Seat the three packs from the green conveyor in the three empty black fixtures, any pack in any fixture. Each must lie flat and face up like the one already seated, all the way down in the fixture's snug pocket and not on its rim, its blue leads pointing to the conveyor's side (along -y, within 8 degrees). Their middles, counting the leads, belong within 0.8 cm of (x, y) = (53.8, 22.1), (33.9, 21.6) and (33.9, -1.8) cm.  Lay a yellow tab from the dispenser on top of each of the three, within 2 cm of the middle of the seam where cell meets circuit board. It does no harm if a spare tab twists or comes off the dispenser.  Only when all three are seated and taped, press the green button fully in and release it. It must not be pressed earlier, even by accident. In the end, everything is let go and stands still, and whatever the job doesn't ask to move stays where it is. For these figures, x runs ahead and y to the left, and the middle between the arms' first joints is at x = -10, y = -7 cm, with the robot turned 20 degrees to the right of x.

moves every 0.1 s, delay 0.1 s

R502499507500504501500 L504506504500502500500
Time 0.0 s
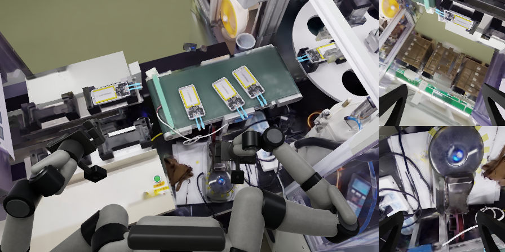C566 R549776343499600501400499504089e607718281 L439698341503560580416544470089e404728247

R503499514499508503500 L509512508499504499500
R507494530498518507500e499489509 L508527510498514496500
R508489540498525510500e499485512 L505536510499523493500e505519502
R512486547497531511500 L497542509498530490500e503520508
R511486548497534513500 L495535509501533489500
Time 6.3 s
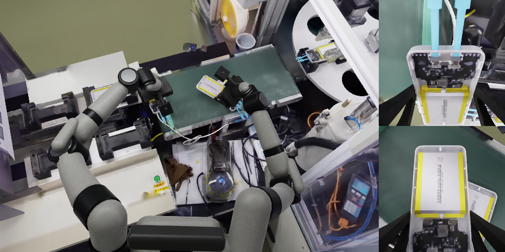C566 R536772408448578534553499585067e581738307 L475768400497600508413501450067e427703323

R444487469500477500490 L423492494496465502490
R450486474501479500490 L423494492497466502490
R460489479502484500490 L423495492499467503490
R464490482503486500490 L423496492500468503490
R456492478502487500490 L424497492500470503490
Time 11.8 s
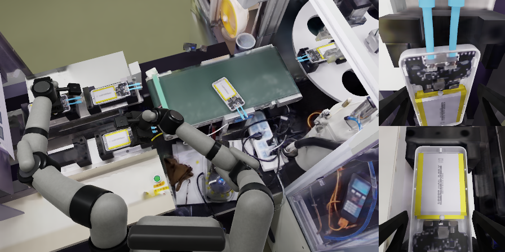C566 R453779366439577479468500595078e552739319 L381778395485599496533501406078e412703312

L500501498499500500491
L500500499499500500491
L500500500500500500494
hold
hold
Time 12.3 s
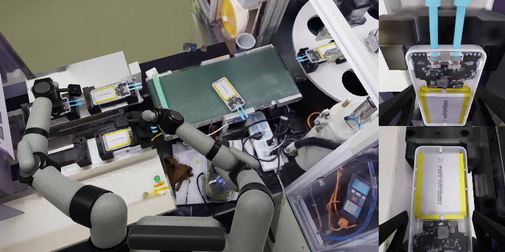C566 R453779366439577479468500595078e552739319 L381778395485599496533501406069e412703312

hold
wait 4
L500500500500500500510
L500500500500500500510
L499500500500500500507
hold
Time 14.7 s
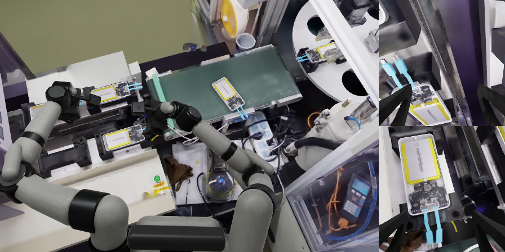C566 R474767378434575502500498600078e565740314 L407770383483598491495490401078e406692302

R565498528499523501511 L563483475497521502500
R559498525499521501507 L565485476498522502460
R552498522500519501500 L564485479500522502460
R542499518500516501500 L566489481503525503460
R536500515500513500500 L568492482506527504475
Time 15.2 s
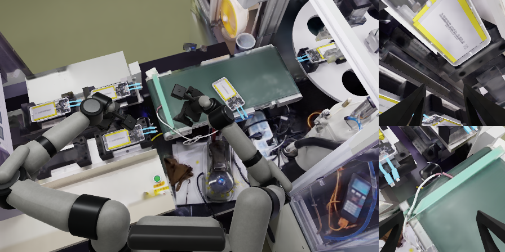C566 R504765391438574527537498593089e575745306 L440764370477597497456487411028e406686299

R541500518501515501500 L570500479506532503491
R552499525502519501500 L570505477505535502500
R561503528501522502500 L567511473501536501500
R560504528500522503500 L567513469498536500500
R556505526500522503500 L567513466497536499500
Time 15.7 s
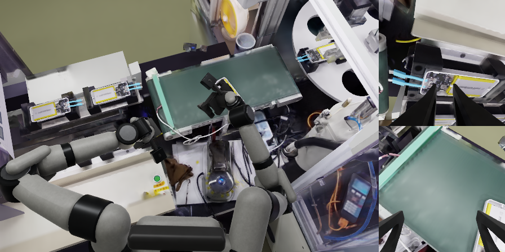C566 R529765402448572546563496578089e577748301 L469768357476596513418487444019e410688303

R547505523500519503500 L566514463495535498500
R536505519501516502500 L565514461493534497500
R531506516501514501500 L565514461493534497500
R516511509500508501500 L564517459492534497500
R508516505500505501500 L564517459491533496500e542522532
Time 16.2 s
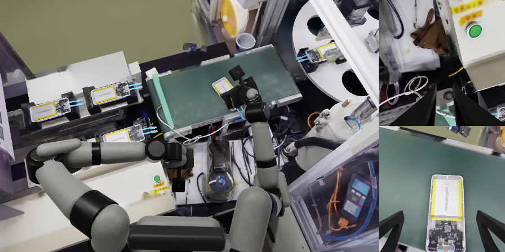C566 R550767412461570560583498556089e573751301 L501775338489598514401488503019e421697316

R502516502 L561516461491532496500e546520529
R500512502 L559515462491531495500
R500505502 L549513468493527496500
R500499502 L540513471493523497500
R500498502 L524514482496515498500
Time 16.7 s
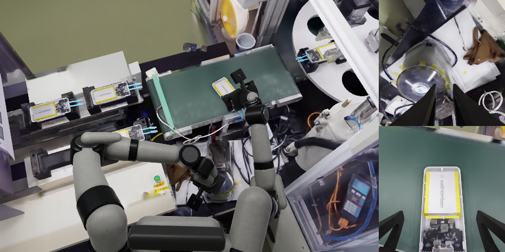C566 R551774412463570561585500553089e571754300 L526783321498600504415496553019e441707327

R500497502 L514516491498508498500
R500498502 L504517495499504499500
R500498501 L501515499
R501498501 L502507498
L501503498
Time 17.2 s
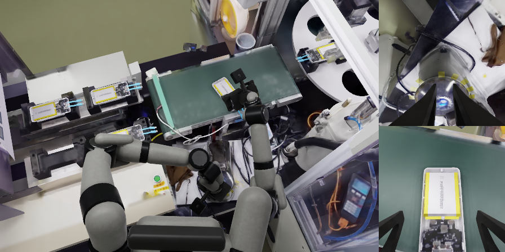C566 R551774412463570561585499553089e571754300 L531790318500600501422499562019e447712328

L501501498
L501500498
L501500498
L501500498
hold
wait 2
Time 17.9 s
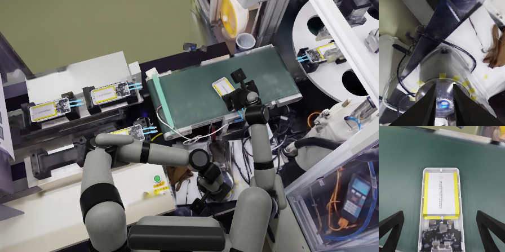C566 R551774412463570561585499553089e571754300 L531790317500600501422500562019e448713328

hold
L501505500
L502511501
L502517500
L501519499
L501517498
L501513498
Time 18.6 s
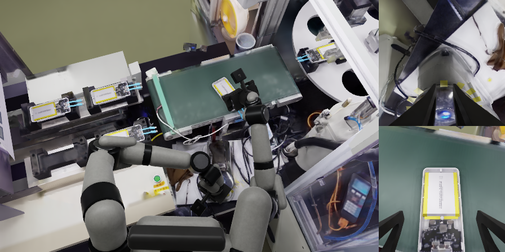C566 R551774412463570561585499553089e571754300 L532797318500600501422499562019e449716328

L501510499
L500509499
R500506500 L499506499
R500512501 L499502499
R500520500 L500500500499499500489
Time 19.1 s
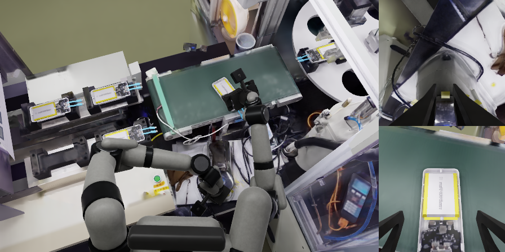C566 R551774413462569562584498553089e571754299 L532800317500600501422500562019e450718327

R501524499 L500501500499499500489
R500520499 L500501500500499500495
R500516500
R500511501 L497492498
R500509500 L494485497
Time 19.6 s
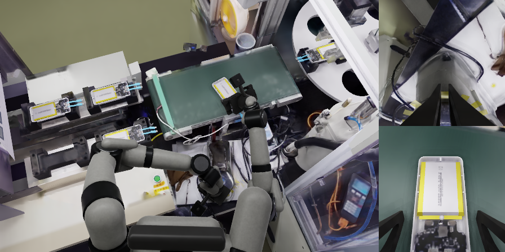C566 R552782413462569561585498553089e569756298 L532800317500600500422500562008e449718327

R500506499500500499466 L485478502500492501500e479491497
R500504500500500499466 L473478513501484503500e470487494
R500502500500500500478 L454476529501473505500
R499502500499500500488 L439474538501467506500
R499494499499500500488 L427473548502463506500
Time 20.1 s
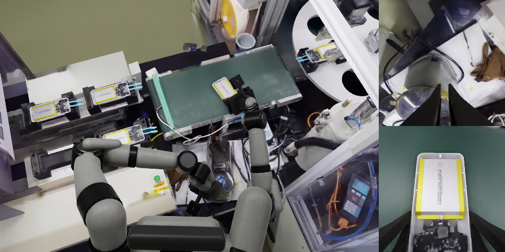C566 R552784413463569562585498553067e569756298 L518789322498600497407499536009e434710322

R498486499499500500488 L423474548501462506500
R489481495499498500490 L423474547501461505500
R478476493501494501490 L424473547501461505500
R455476484501491502490 L425472545501462504500
R440481476499489502490 L425472544502461503500e474475465
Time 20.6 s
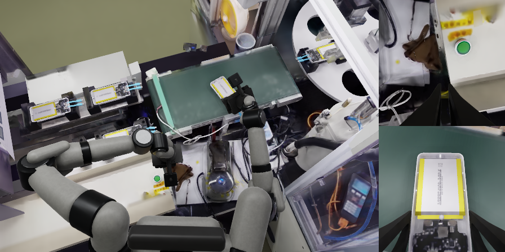C566 R548778410462570560583498555067e569756298 L486778342493600494403492478009e413695309

R426484469499488502490 L424473544502460503500e479480467
R423485467499488502490 L422475541501460503500
R422483468499488502490 L422480533499461501500
R422483469499488502490 L421477535500460501500
R423480471499487501490 L421475536501460500500
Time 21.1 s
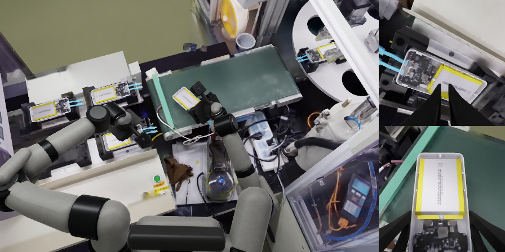C566 R511773395448571547570503572067e564757299 L451765364496600492438492422009e405685297

R421480470499486502490 L422477532500462498500
R422482471497481501490 L420482529501466497500
R422486470496477501490 L418488527501470497500e495510502
R422487468496471500490 L421500523500477498500e496520509
R418488463498465501490 L424509521500483500500
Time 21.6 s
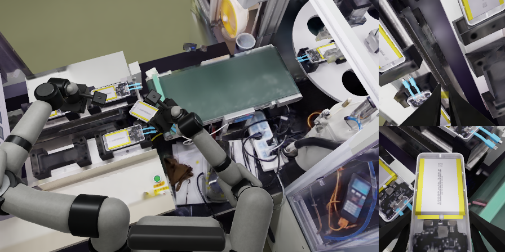C566 R469769379435574520539509591067e551750310 L407754384505600498497498400009e403685296

R418487463501468502490 L436518520500489502500
R421488463503474503490 L450520521501493502500
R419489459503477503490 L467519519502494502500
R418488459504479503490 L478519514501493502500
R421487462505481503490 L492519508501497501500
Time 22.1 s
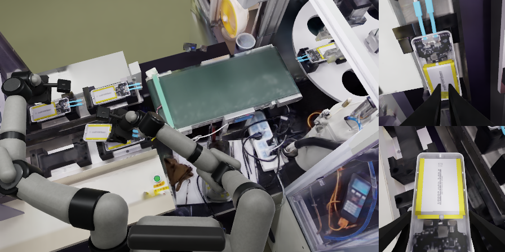C566 R430768363431572492496507600067e534739319 L381762393500600500514500401009e406695305

R423488461505482503490 L500516505501499500500
R434490466504484503490 L501508502
R443491470503486503490 L500501502
R463499480502490502490 L499498502
R476505485501493502490 L498498501
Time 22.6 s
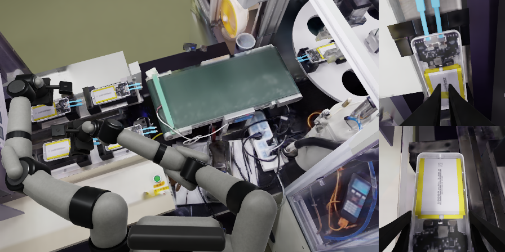C566 R402767351433572481474500597067e514730320 L381767394500600500514500401009e407698307

R489510491500496501490 L500498502
R495513495 L500498502e503494503
R497505496 L500498501e503494503
R495497496 L500498500
R495493497 L501495503
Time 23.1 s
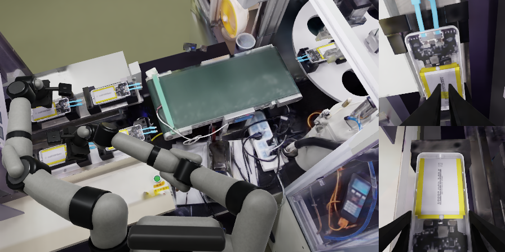C566 R399773348434572478470501595067e510729318 L381768393500600499515499401009e408698308

R496494498 L500497501
R496495498
R497495498
R497496498 L500502499
R498497499
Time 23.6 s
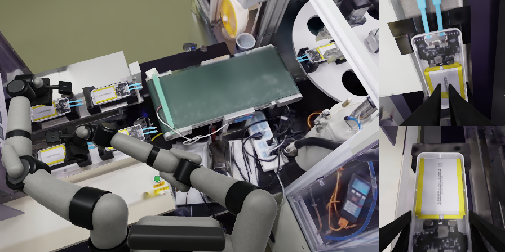C566 R398772348433571478469500595067e509729318 L381767394500600500515500401009e408697308

hold
hold
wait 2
R499504499500500501490 L501504501
R497507499500499502490 L503508502
R498510499 L504513502
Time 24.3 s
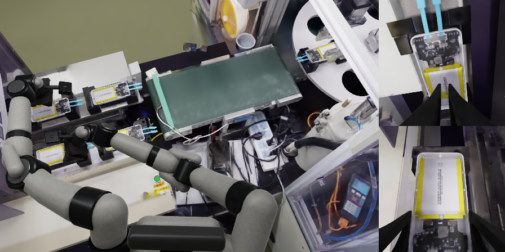C566 R397772348432570478468499595067e509729318 L381768394500600500515500401009e408698308

R500511500 L504516502
R500510501 L501515501
R499509500 L501516499
R500507501 L500512499
R500506501 L499508500
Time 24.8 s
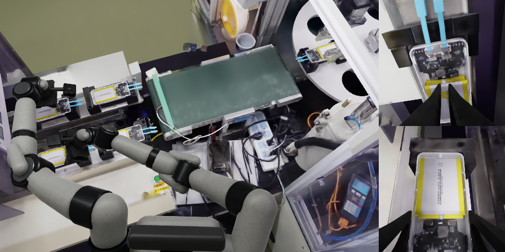C566 R397777347432570477468499595067e508730317 L383773395500600501514501401009e410700310

R500503501500500500514 L499505500500500500511
R500502501500501500513 L499503500500500500511
R501502501500501500511 L500502500500500500507
R502503501 L499502500
R503504501 L499502499
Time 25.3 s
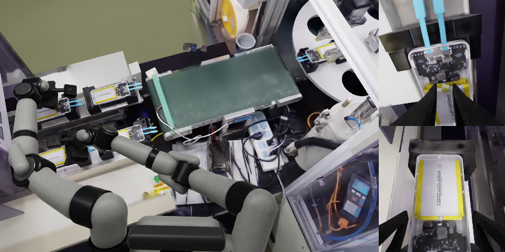C566 R396777347431569478468498595078e508730317 L383774395500600501514501401018e410701310

R503504501 L499502499
R503504501e501497502
R502503501e500497502
hold
hold
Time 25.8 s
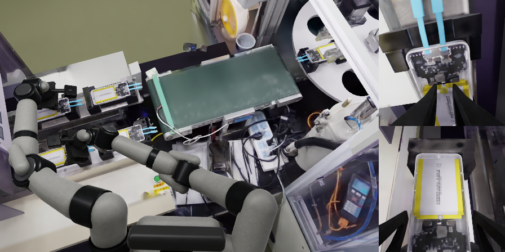C566 R397777348431569478468498595078e509729317 L383775395500600500514500401018e410701310

hold
R500493500
R500486500
R504482501501499499500
R508482501501498498500
R529488507503497493500 L500493500
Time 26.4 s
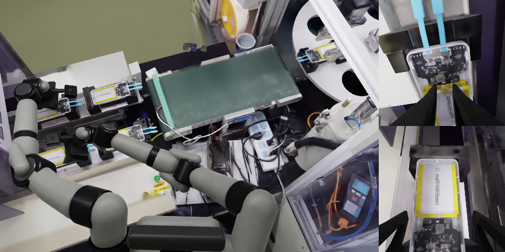C566 R397772348432570479468497595078e511728319 L383775395500600500514500401018e410701310

R547492512504496489500 L500486500
R565496519506494486500 L502483497
R573498521507494485500 L505483494499499499500
R578498524508494484500 L521482489500499497500
R578498523508493483500 L533482482500498496500
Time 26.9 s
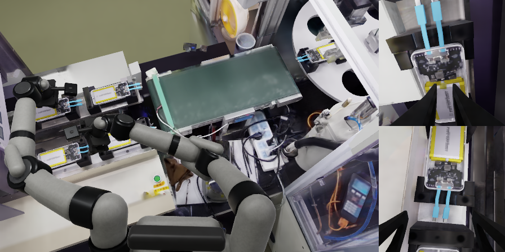C566 R427767356451585481458495590078e530722326 L387769393503600501515500401018e407696305

R578498523508493482460 L548482475501497495500
R577497523509493482460 L554479472502496494500
R576497523511492481460 L559480470502495493500
R577496524512491479475 L559482471502494493500
R577499524510494484492 L560485470502494493500
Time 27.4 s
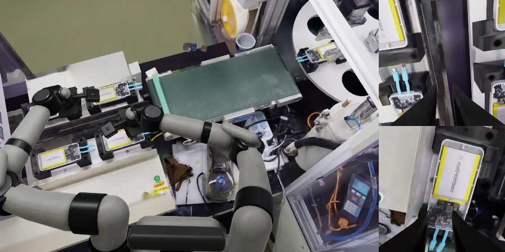C566 R460766364479597490446497584025e551709329 L414763381513599503520501402018e402685294

R576501524508497491500 L561486470503495493500
R578505522504499495500 L562487470503495493500
R579506521502500497500 L562489470503494494500e497495489
R577503521 L563492470503494494500e497501496
R575499522501501500500 L564495470502495494500
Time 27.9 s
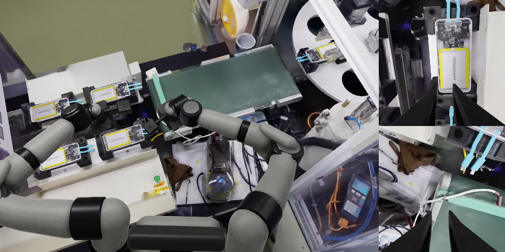C566 R501767374493600498440497580020e575699321 L451754366526596514530506405018e401680288

R575500520501500499500 L563503466500496496500
R574501519500500498500 L567504469501499497500
R575501520501500498500 L572508469501503498500
R575500520501500498500 L570513470501505501500
R568500518501500498500 L570522469498510504500e531537556
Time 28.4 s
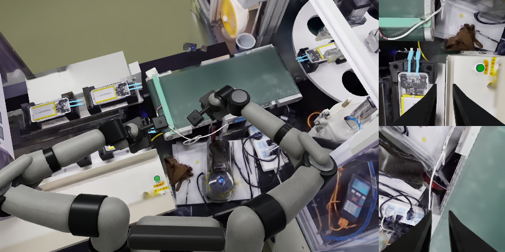C566 R538767383497600499438499578020e589694311 L480757351527594519534509406019e407688299

R562499518501500498500 L571526470497515507500e545536561
R549499514 L565530476497519511500
R539499512502500499500 L566529481498522511500
R525499508 L561533478496524512500
R516499506 L557533479496524513500e578492536
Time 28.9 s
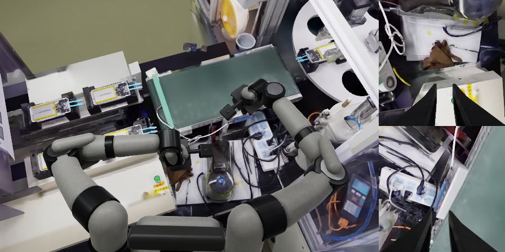C566 R560767388500600500438500578020e593693307 L508772339516599507507506400019e429703322

R506498504 L546528484497521511500e571479525
R502498502 L539523490498518508500
R499498502 L523521495499511505500
R500499502 L511523496499506503500
R500499502 L503519496
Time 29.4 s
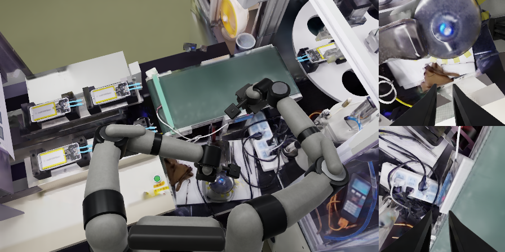C566 R563767389500600500438500579020e593693306 L526785333502600501478502402019e456700331

R499498502 L498516498e508498500
R500498501 L500510496e506496500
L498505498
hold
hold
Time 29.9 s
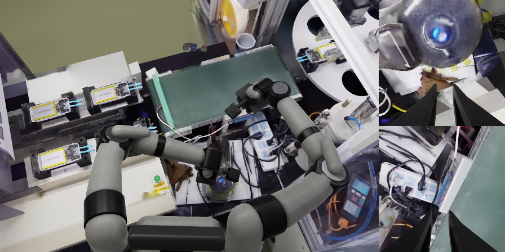C566 R563767389499600501438499579020e594693306 L526791332501600500477500403019e459701331

hold
L500505502
L501509503
L500515502
L500518501
L500518498
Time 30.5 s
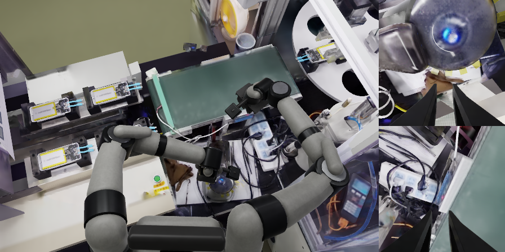C566 R563767389499600501438499579020e594693306 L527794335501600502477502403019e460701331

L499516495
L499512496
L499510497
L499507497
L499505496
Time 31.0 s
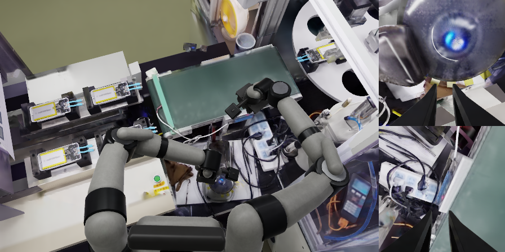C566 R563767389499600501438499579020e594693306 L527799335501600502477502403019e461704331

L499503496499500501490
L499503497499500501490
L499503496499500501494
L498502498
L499502498
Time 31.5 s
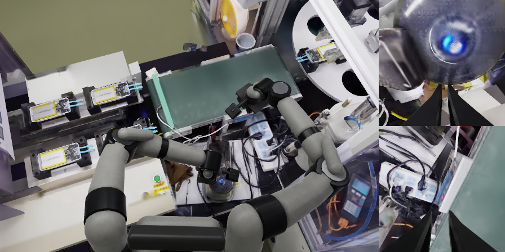C566 R563767389499600501438499579020e594693306 L527800334501600501477501403007e462705331

L499501499
hold
hold
L497493501
L494487501
L488480503
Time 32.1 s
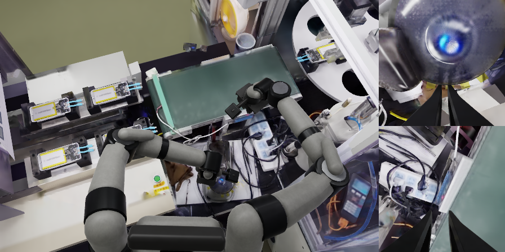C566 R563767389499600501438499579020e594692306 L527799332500600500476500403007e459703330

L479476507
R497502494 L463472509501498499500
R493503488500502500500 L449472508
R485506471498509504500 L442474510501496500500
R480507458496515507500 L442477509501496500500
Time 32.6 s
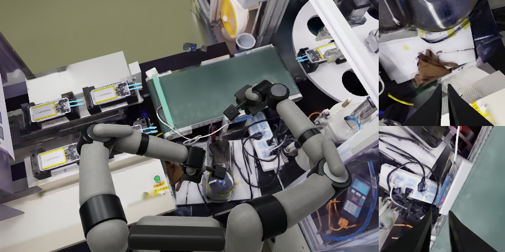C566 R561767386498600501440498580020e595691304 L511788334501600499477500403007e447692328

R474503447494521510500 L451480508500497498500
R471500444492526511500 L455484509500497498500
R467503442493525508500 L447483510
R466507442494522504500 L436482509
R465513441496514498500 L426480511e459469441
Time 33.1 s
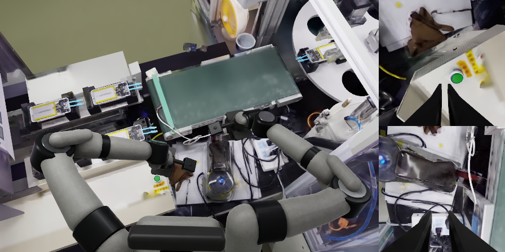C566 R545769361482598497475498597020e600686294 L485781336503600498480498402007e428675313

R466517442498508493500 L427479512e463476438
R470522446501503490500 L427480509501499500500
R473523451503500489500 L425481507
R480524461503499491500 L425479513503499501500
R483523468503499493500 L426480511
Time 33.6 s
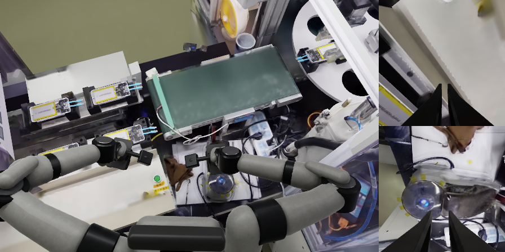C566 R530779335495600499486500599020e597690297 L449773341502600498479498402007e413664287

R491525480501500496500 L426481508e486503458
R495525488e491515512 L426482507e487506465
R499520496e493507508 L429484507
R500515494 L432490501500499501500
R498506497 L445492502
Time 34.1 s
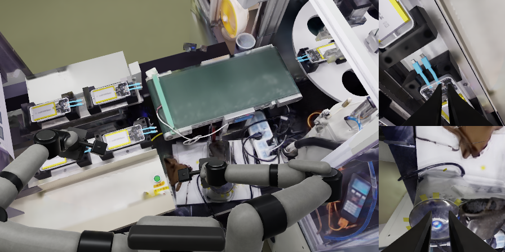C566 R527789330500600502487498599020e593698303 L414765346501600500480500402007e408665271

R498503495 L455490506
R500503495 L470497504
R501503496 L478503501
R500503495e496495504 L491507501
R500502495e496494504 L498508503
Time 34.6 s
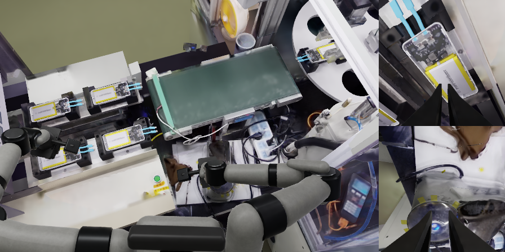C566 R527791329499600501487499599020e593698304 L395765346500600499481499402007e406666272

L502504505e496505501
R500499502 L502500505e497503499
L501498502
L498500497
L498499499
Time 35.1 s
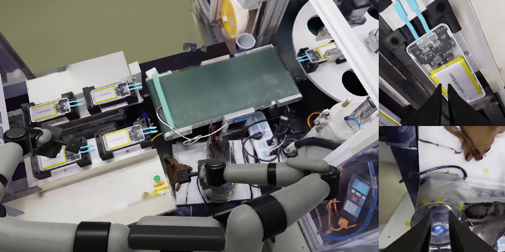C566 R527791328500600501486499599020e592697305 L396766348501600501479501402007e406667273

L498498499
L499498500
hold
hold
hold
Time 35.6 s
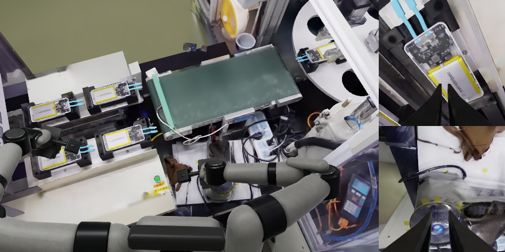C566 R527790329500600501486499599020e592697305 L396766348501600500479501402007e406667273

R499506498 L500504500
R498511497 L500509500
R497517496 L500513500
R497520495500501499500 L500517500
R499518497 L501517500
R500515498 L502515500
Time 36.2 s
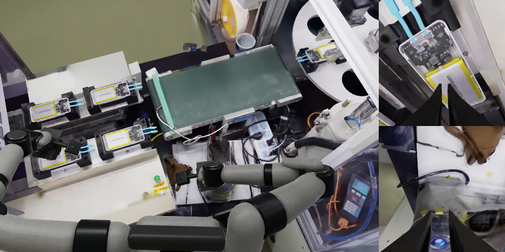C566 R525797327500600501487499599020e591702306 L395770347500600500480501402007e405668275

R501511501 L501511500
R500509500 L501510500
R499505500 L501507501500500500512
R500503500 L501504501500500500512
R500501501500500500489 L501502501501501500508
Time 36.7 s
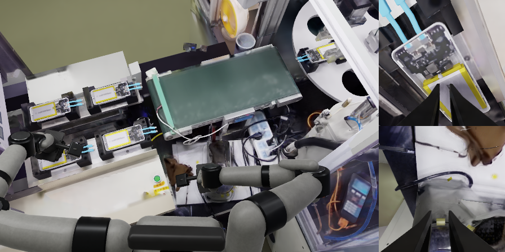C566 R526801327500600501487499599020e590706307 L395774347500600500480500402018e405670277

R500501501500500500489 L501502500
R500501500500500500494 L501502500
hold
hold
hold
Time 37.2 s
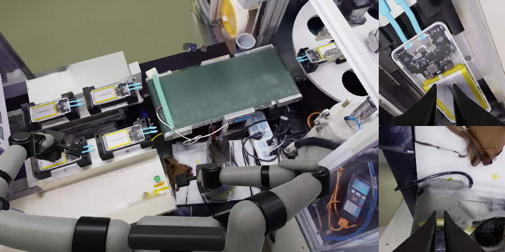C566 R526801327500600501487499599009e590706307 L395775347500600501480501402019e405670277

L501497500500500500540
L500492500500500500540
R497493500e498492503 L499480499499500500540
R495486499e497489504 L498470499499500500537
R487477504 L491465499501500500526
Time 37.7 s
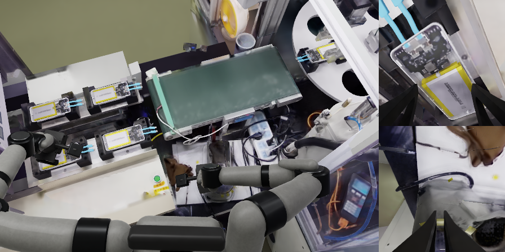C566 R525799327500600500488500599009e588705309 L395770346499600499480499402078e405669275

R480473507 L487466498502499499511
R462467517 L486470498
R450464524 L487475499
R442463533500498501500 L493482500
R446465537 L497487501
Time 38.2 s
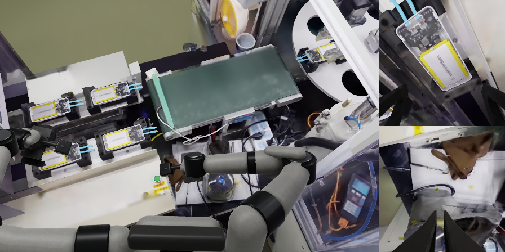C566 R509786335500600501487499599009e578703317 L390760344500600499480500402089e406666269

R442468535 L499491502
R436469532e438478523 L499493502
R431472526500498500500e433477518 L499494502
R429472526 L499494502
R429474524 L499494502
